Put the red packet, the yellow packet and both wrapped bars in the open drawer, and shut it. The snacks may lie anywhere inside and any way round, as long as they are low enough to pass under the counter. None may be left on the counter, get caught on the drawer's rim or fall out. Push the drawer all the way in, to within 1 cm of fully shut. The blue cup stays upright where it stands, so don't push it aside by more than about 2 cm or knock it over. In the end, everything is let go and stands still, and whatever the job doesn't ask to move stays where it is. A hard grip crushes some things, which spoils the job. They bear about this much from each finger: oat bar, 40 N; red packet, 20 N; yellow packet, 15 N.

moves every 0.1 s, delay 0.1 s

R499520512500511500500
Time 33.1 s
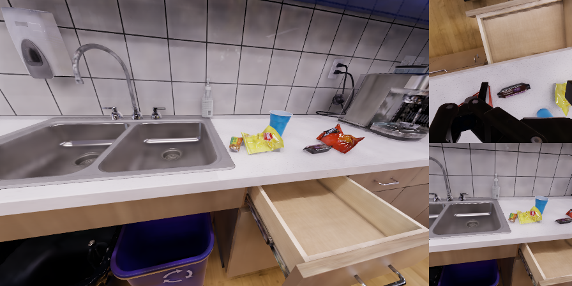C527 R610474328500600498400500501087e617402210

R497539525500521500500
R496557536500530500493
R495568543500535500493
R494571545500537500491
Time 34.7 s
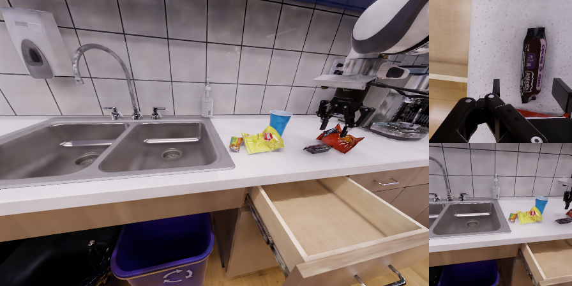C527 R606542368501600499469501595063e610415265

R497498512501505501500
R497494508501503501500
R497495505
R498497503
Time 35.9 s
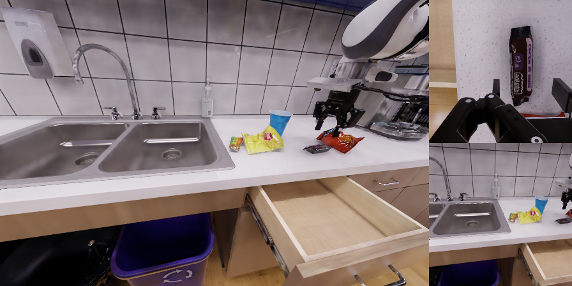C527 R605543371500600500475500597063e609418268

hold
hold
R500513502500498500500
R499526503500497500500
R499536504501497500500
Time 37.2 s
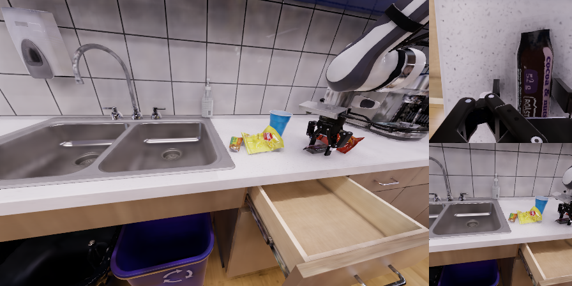C527 R605561371501600497474503596062e607426277

R498496504503498501500
R498497503503498501460
R498497502502498501460
R498498501502498501462
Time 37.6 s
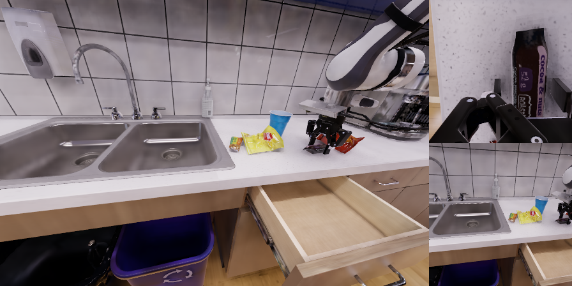C527 R605561372501600498473502596055e607426277

R498498501502498501472
R498498500502499501481
R498498500502499501489
R498499500502499501489
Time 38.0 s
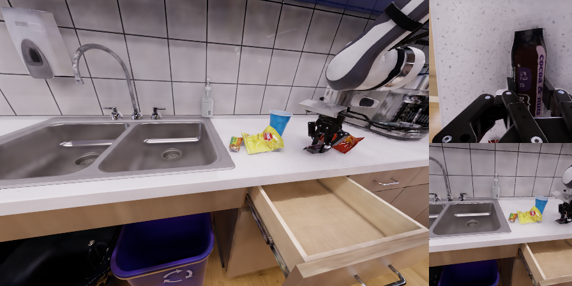C527 R605561373501600498473502596033e607426277

R499499498501499501489
R500499497
R501499496
R501499497
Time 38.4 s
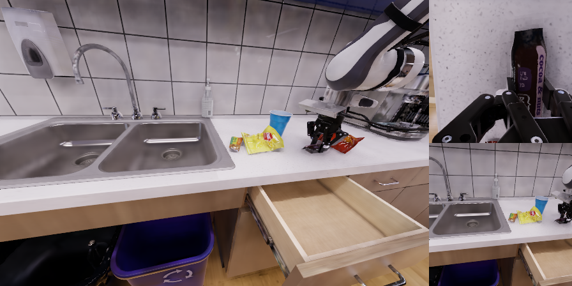C527 R605561373501600500472501596033e607426277

R501498497
R501499497
R501499498
hold
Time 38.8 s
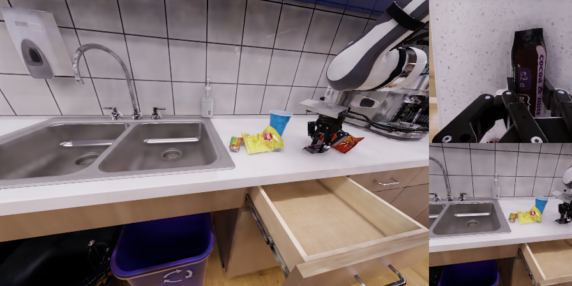C527 R605561372500600500472500596033e608426277

hold
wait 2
R501485494
R503471487
R503463474500496500490
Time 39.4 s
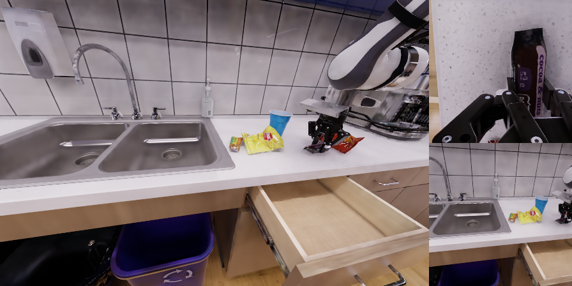C527 R605559372500600500472500596033e608424275

R503460463499492500490
R500472448498483500490
R498485438497474499490
R496497432497468499490
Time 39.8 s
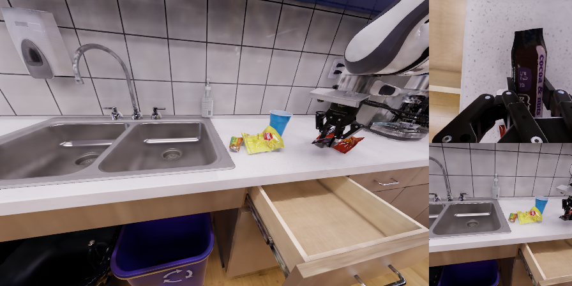C527 R605550364499600501462499593033e609417267

R496503432498465499490
R497505435500464498490
R498504437501464498490
R498503438501463498490
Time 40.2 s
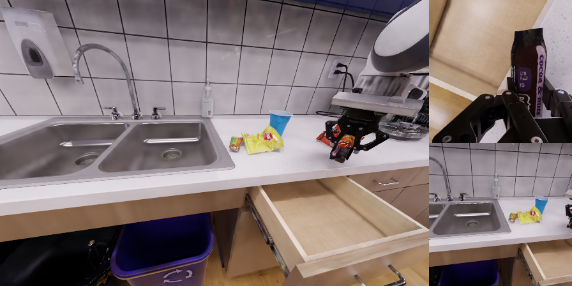C527 R602552345498600497434500575033e610411256

R498501439501463499490
R498503441501463499490
R497505442502463499490
R497517452502463499490
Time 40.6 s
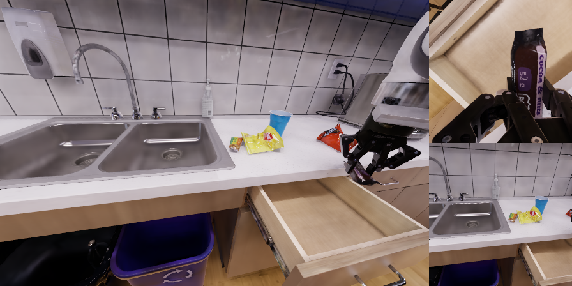C527 R599554326498600496411500546033e610407248

R496528461502463499490
R497540482501463499490
R497550499501463499490
R497558513500467499490
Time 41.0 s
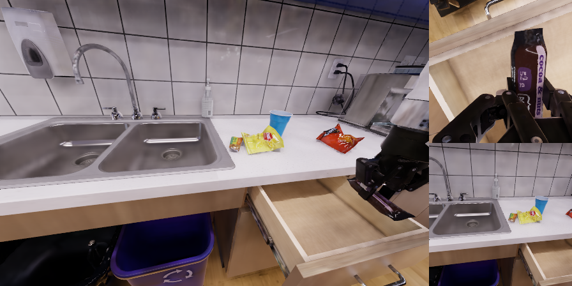C527 R598562313499600497401499511033e610406246

R497566519499471499490
R498568520499480499490
R499568520499488500490
R501564518499494499490
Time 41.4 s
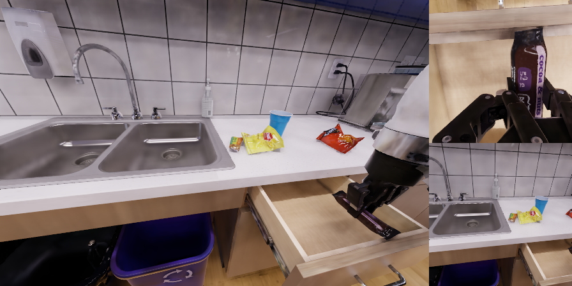C527 R597576313500600497401499485033e608413261

R503559516500497499490
R504554512
R503550509499498498490
R502537509499497498490
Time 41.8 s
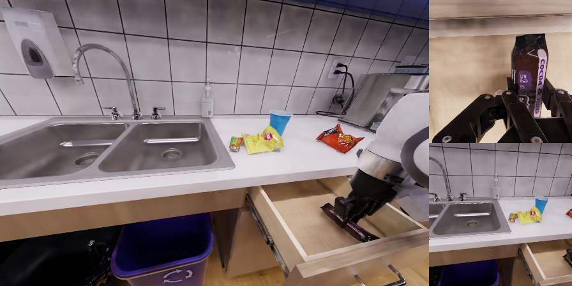C527 R597590315499600497401498483033e607423274

R502525509500497498490
R502516509500497498514
R503510509500498498510
R503508509500498498510
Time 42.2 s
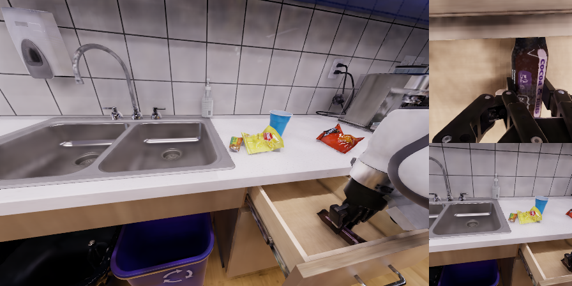C527 R597596315499600496402498483037e607428279

R503508509500498498500
R502508508
R501507505
R500505502
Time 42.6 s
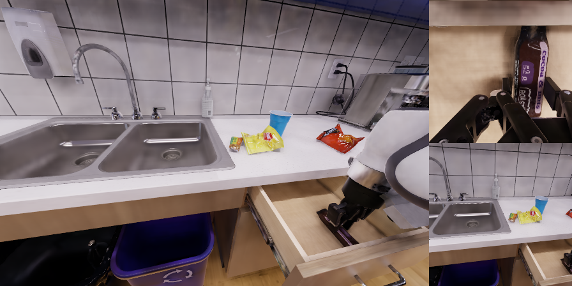C527 R597597317500600497402499480042e606429280

R500503500
hold
R500498498
R500497498
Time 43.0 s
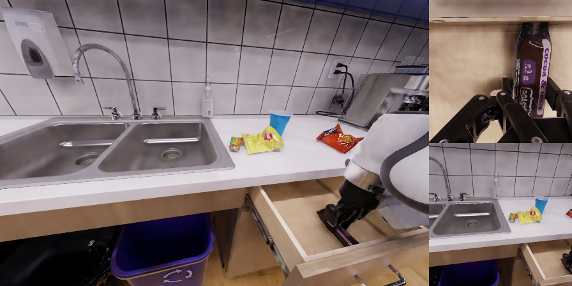C527 R597598318500600496402500481042e605431281

R500497498
R500497498
R500497498
R500497499
R500497499
R500497499
R500497500
R500497500
R500497499
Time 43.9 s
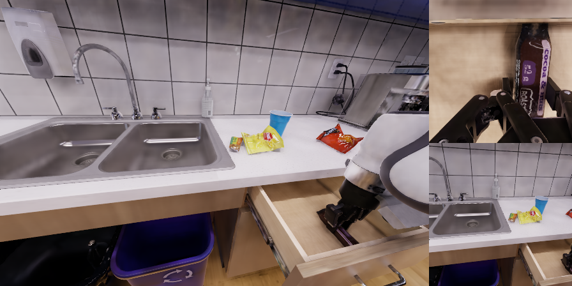C527 R598598318501600496402500481042e605431281

R500498499
R500499498
R500500498
R500500498
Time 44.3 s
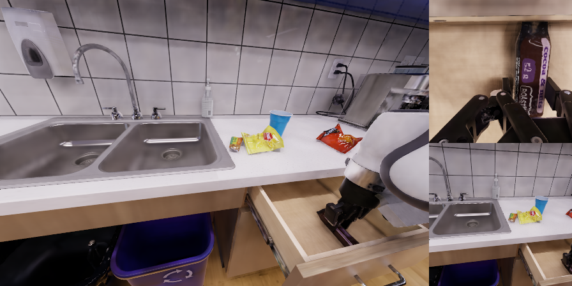C527 R598597318501600496402500481042e605430281

hold
hold
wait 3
R499482500
R500464500
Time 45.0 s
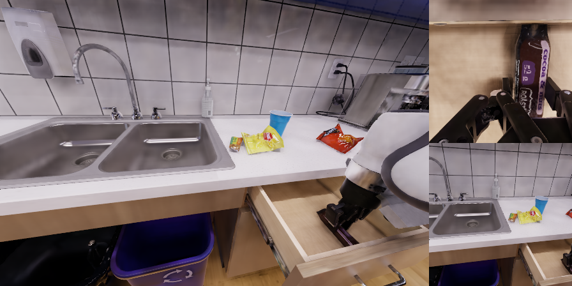C527 R598597317501600496402500481042e606429280

R498444500500503500500
R497430499499507499500
R493420500498516498506
R489416499498524497506
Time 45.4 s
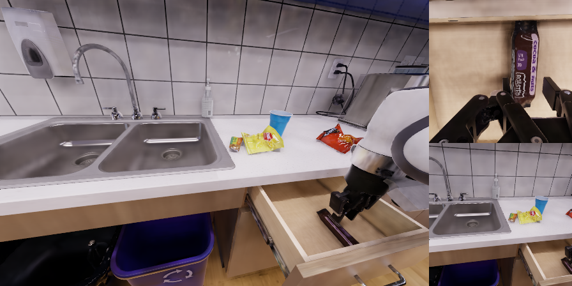C527 R597585319502600495401501484043e607421271

R482417505498529496508
R476419509498531496500
R470427521497532497507
R467435534497533497500
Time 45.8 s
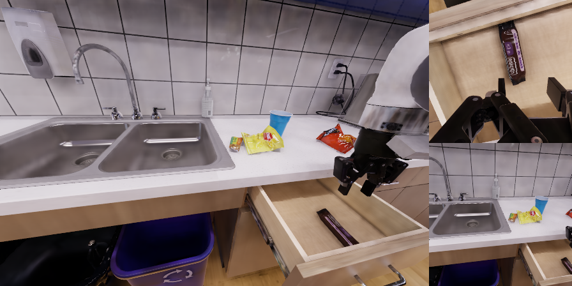C527 R594561320506600492401506510052e608409252

R463446548497533497508
R460456557497533497500
R457464562496533498508
R454470566495533498500
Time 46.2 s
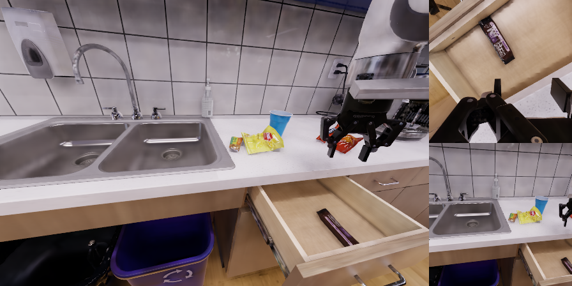C527 R586541331508599490410511541060e607406245

R453475568494533498508
R452478570494533498500
R451479572494533498507
R450479572494533498500
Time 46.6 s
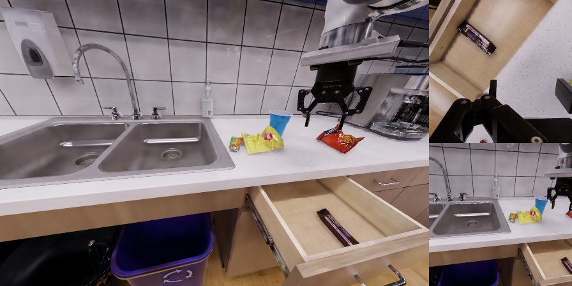C527 R576528347508599485428516568069e603410254

R449480573494532498507
R448482574494532498500
R449503572494531498506
R449523569495530498500
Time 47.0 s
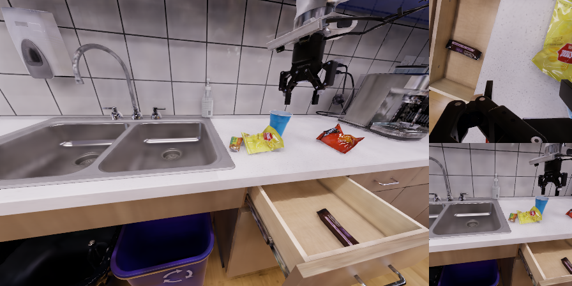C527 R566517364506598480455520587077e598419267

R456551557495528498506
R462569546495527498500
R468579535495526498506
R471580528495525499500
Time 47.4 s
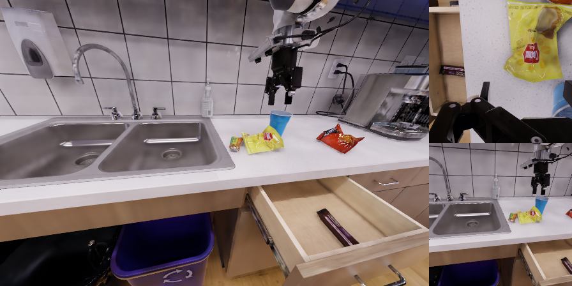C527 R557525377504597476483525595083e592435281

R476559520497518500500
R480538515498510501500
R483521511499505502500
R484511507499502503500
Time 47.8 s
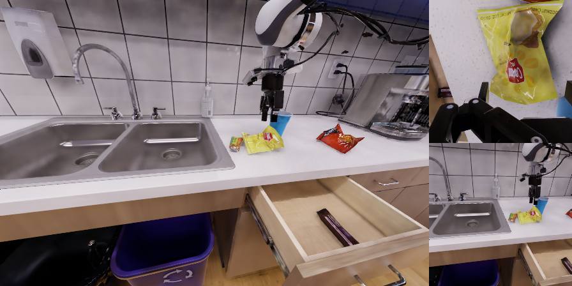C527 R554540382503596473501527596086e589448289

R486509505499501503500
R487512503499501503500
R490513503
R493512503
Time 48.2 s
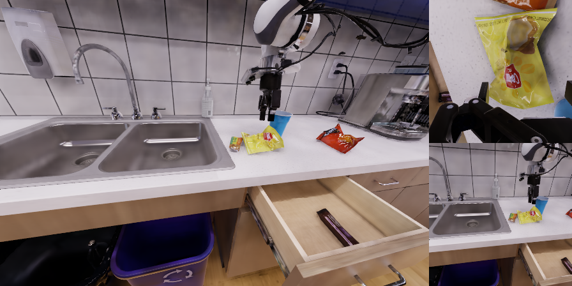C527 R552540383501596472502528596086e588450290

R496507503
R499502503
R500497502
R501496501
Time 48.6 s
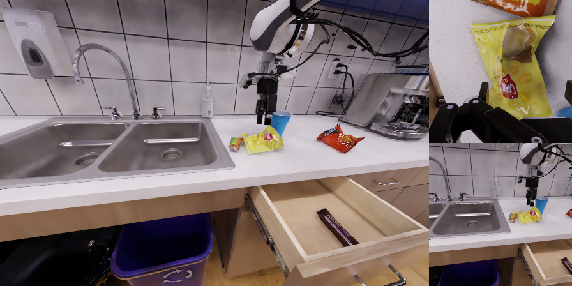C527 R550543383500596472502528596086e587454291

R501496499
R502498498
R502499497
R502499497
R502499497
R501499497
R501499497
R501499498
R501499498
R501499498
R501499498
R501499498
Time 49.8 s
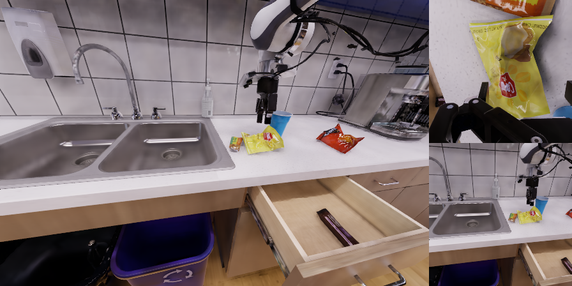C527 R550543384500596472502528596086e587453291

hold
hold
hold
hold
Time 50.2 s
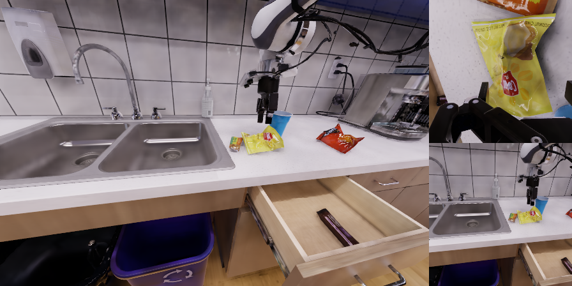C527 R551542383500596472502528596086e587453290

R499501501
R499501502
R498513497498499500500
R498526492495499500500
R497538487492499500500
R497546486490499500500
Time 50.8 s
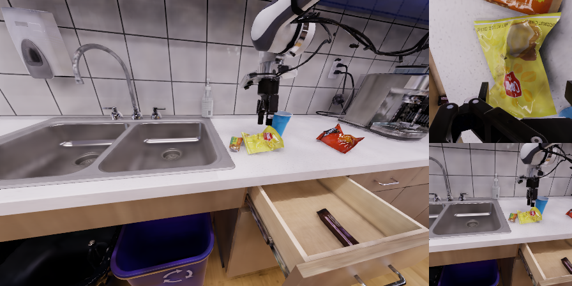C527 R551544381500595470501530595086e587453291

R497537491492499501500
R497524499495499501500
R497510504
R496502506
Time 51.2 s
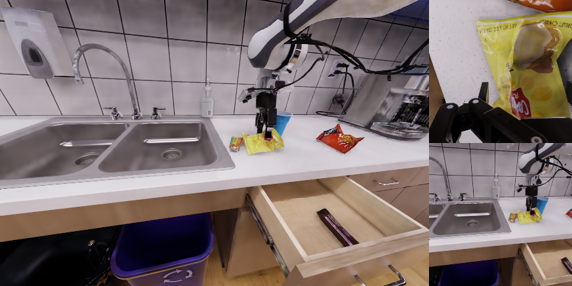C527 R551555377501593463500537593086e587458292

R496499496497500501500
R497499485495500501500
R497499477493500500500
R499497471491500500500
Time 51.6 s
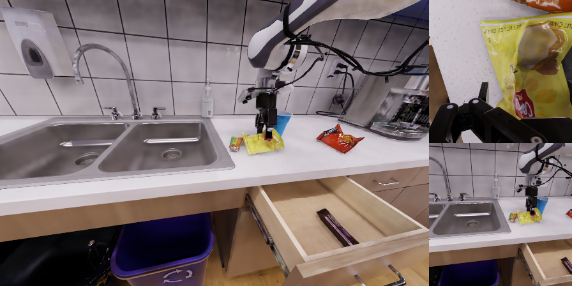C527 R551555374501591459500541591086e587459293

R499493467489500500500
R499490465489500500500
R500488465488501500493
R500487465488501500493
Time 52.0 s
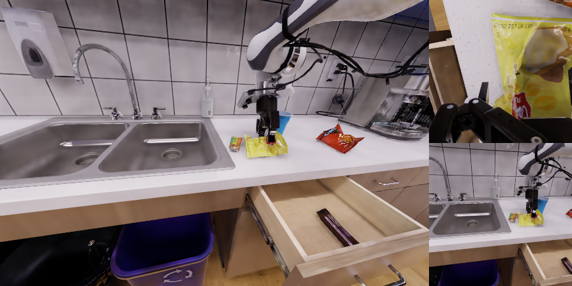C527 R550555365501586449499551586086e587459292

R500488464487501500488
R500489465487501500494
R500491475491501500495
R500492486495501500500
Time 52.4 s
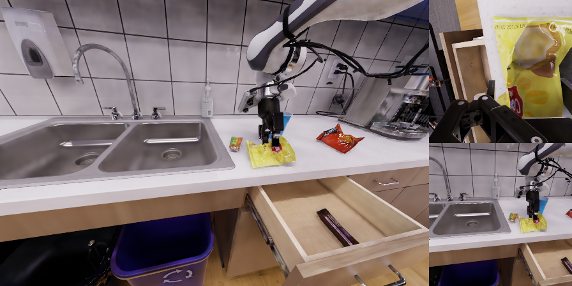C527 R550553354501578438499562578073e587458292

R500493495
R500493499
R501497505
R502501510499502500500
